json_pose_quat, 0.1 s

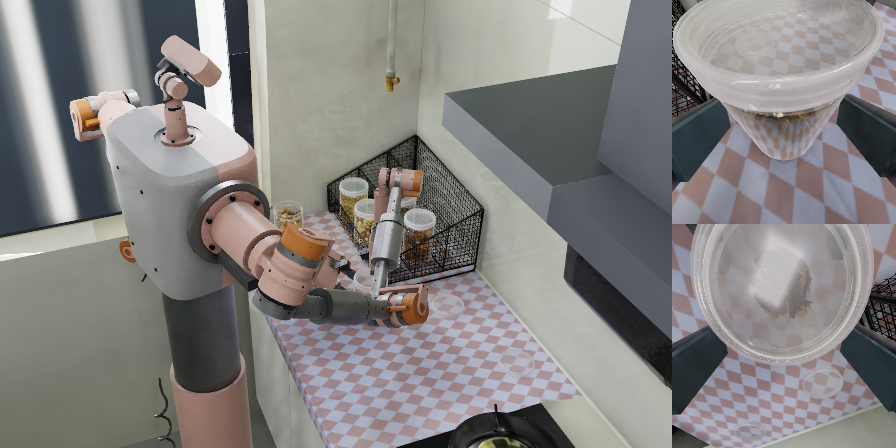R 454 -89 133, 1 -1 -100, 75 67 0, 78. L 412 -48 92, 61 -55 -58, -67 -74 -1, 75. Camera -549 -1267 1354, 49 67 -56, 81 -59 0
{"right": {"position": [0.454, -0.089, 0.133], "rotation": [0.008, 0.408, 0.913, -0.003], "gripper": 0.078}, "left": {"position": [0.412, -0.048, 0.092], "rotation": [0.163, 0.828, -0.320, 0.431], "gripper": 0.075}}

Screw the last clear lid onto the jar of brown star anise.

{"right": {"position": [0.460, -0.096, 0.141], "rotation": [0.008, 0.409, 0.913, -0.002]}, "left": {"gripper": 0.078}}
